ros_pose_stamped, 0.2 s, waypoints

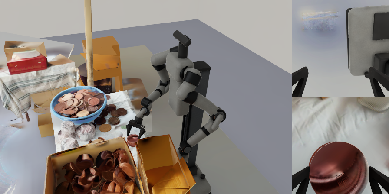R 377 54 42, 47 52 -71, 74 -67 0, 81. L 122 295 -167, 9 -1 -100, -8 -100 0, 89. Base. Camera 706 1310 1256, -26 -78 -56, -95 32 0
right_pose: {position: {x: 0.3765, y: 0.0543, z: 0.0424}, orientation: {x: -0.846, y: -0.374, z: -0.348, w: 0.154}}
right_gripper: {position: 0.0813}
left_pose: {position: {x: 0.1221, y: 0.2945, z: -0.1669}, orientation: {x: 0.998, y: -0.042, z: 0.044, w: 0.004}}
left_gripper: {position: 0.0890}
base: {forward: 0.0000, left: 0.0000, turn_left: 0.000}

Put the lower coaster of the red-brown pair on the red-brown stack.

right_pose: {position: {x: 0.3733, y: 0.0574, z: 0.0364}, orientation: {x: -0.846, y: -0.374, z: -0.348, w: 0.154}}
right_gripper: {position: 0.0751}
left_pose: {position: {x: 0.1230, y: 0.2947, z: -0.1667}, orientation: {x: 0.998, y: -0.041, z: 0.046, w: 0.006}}
base: {forward: -0.0006, left: -0.0005, turn_left: 0.000}
